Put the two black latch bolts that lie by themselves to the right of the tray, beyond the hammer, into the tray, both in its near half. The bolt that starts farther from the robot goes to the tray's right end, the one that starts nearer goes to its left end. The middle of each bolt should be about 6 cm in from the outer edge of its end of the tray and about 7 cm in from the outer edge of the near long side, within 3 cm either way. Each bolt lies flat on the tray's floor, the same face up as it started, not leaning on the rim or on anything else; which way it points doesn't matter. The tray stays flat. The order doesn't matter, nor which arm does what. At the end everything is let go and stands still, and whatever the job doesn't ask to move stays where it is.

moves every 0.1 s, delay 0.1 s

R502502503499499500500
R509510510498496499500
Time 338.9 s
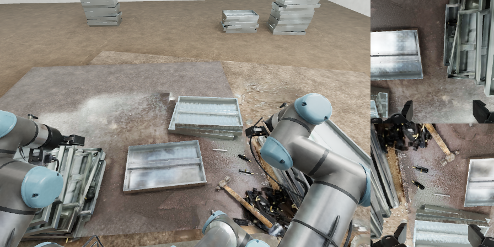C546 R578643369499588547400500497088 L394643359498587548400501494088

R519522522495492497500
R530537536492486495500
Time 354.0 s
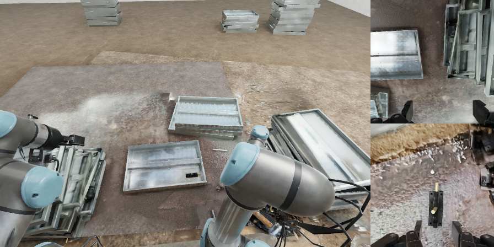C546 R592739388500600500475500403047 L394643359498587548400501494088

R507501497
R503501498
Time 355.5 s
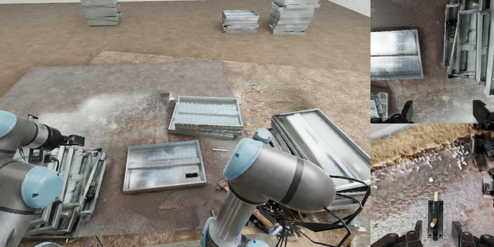C546 R594744387500600500474500403047 L394643359498587548400501494088

R499522500
R499520500
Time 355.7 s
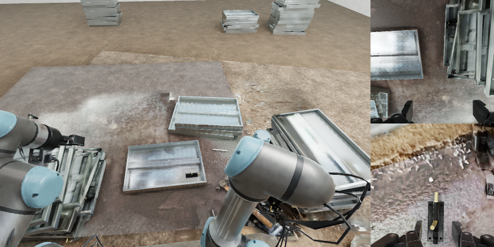C546 R594747387500600500474500403047 L394643359498587548400501494088

R499518500
R499514500
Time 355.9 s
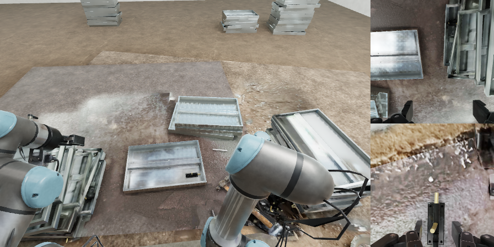C546 R594749387500600500474500403047 L394643359498587548400501494088

R499511500
R499507500500500500460
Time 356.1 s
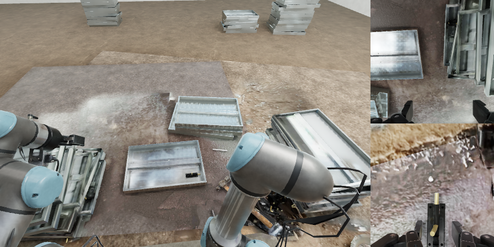C546 R594751387500600500474500403047 L394643359498587548400501494088

R499505500500500500460
R500503500500500500460
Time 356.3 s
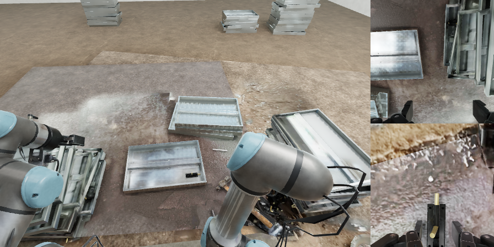C546 R594751387500600500474500403047 L394643359498587548400501494088

hold
R500501500500500500468
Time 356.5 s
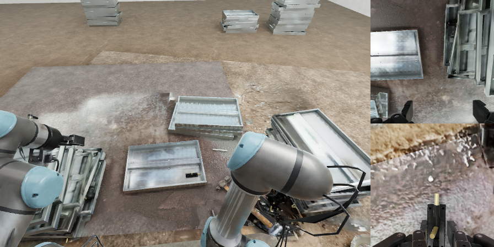C546 R594752387500600500474500403027 L394643359498587548400501494088

R499501500499500500474
R499498498499500500478
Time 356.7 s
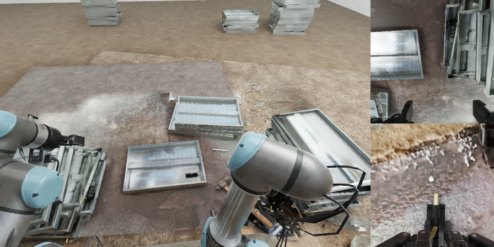C546 R594752387500600501474501403019 L394643359498587548400501494088

R499498499499500500482
R499498499500500500487
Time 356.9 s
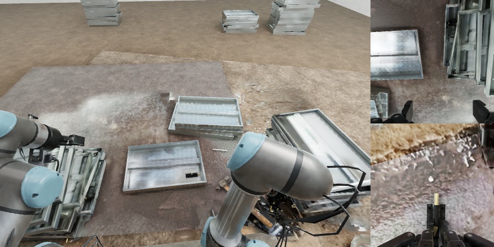C546 R594751387500600500474500403011 L394643359498587548400501494088

R499498500500500500490
R499498500500500500491
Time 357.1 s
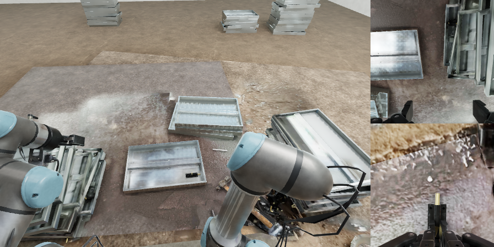C546 R594751386500600500474500403010 L394643359498587548400501494088

R499499500500500500491
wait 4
R500494500
R500489500
R500483500
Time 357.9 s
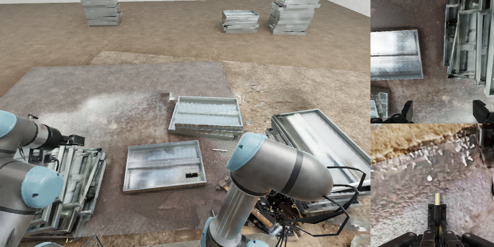C546 R593751386500600500474500403010 L394643359498587548400501494088

R501480501
R501478501
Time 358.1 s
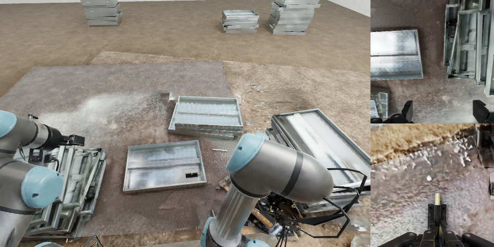C546 R593748386500600500474500403010 L394643359498587548400501494088

R501477501
R501476501
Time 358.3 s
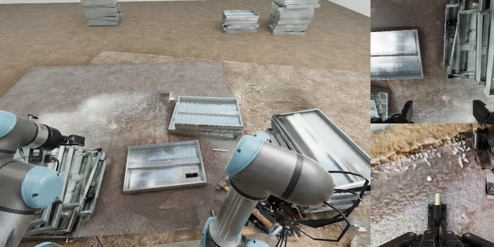C546 R593746386500600500474500403010 L394643359498587548400501494088

R501476501
R501476501
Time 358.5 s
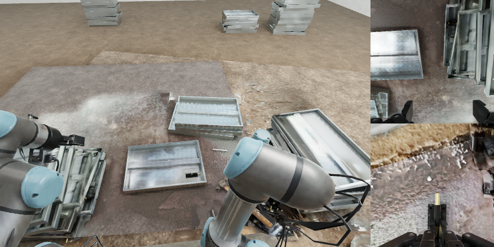C546 R593743386500600500474500403010 L394643359498587548400501494088

R501476501
R501482501
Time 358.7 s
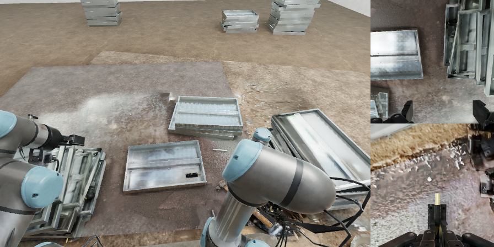C546 R593740386500600500474500403010 L394643359498587548400501494088

R501488501
R501493501
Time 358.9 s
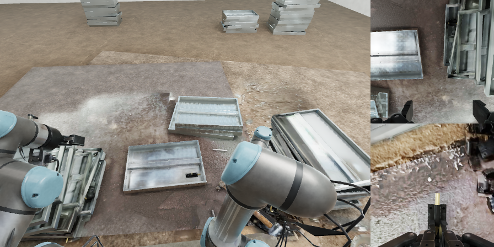C546 R593738386500600500474500403010 L394643359498587548400501494088

R501496501
R501498501
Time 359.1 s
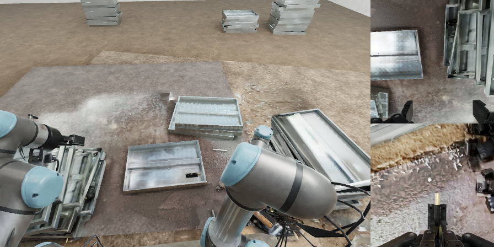C546 R593737386500600500474500403010 L394643359498587548400501494088

hold
hold
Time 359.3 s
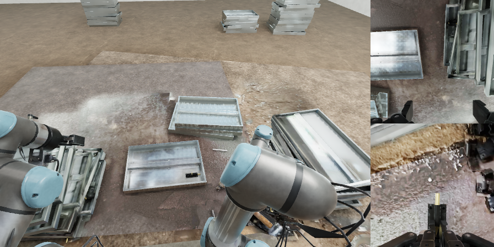C546 R593737386500600500474500403010 L394643359498587548400501494088

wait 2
R496501503
R486500511500498500491
R468500522500497500491
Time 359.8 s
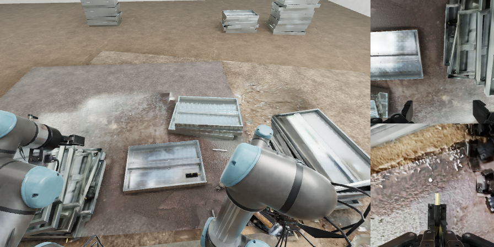C546 R593737387500600500474500403010 L394643359498587548400501494088

R445498535500495500491
R420498545500493501491
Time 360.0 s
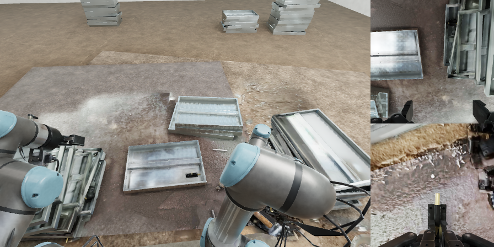C546 R589737390500600500476500403010 L394643359498587548400501494088

R393497553500492501491
R365497555500490501491
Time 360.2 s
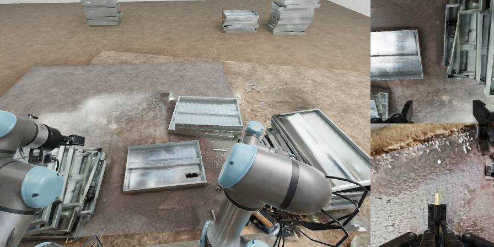C546 R579736396500600500479500402010 L394643359498587548400501494088

R388498542500492500491
R368498536499491500491
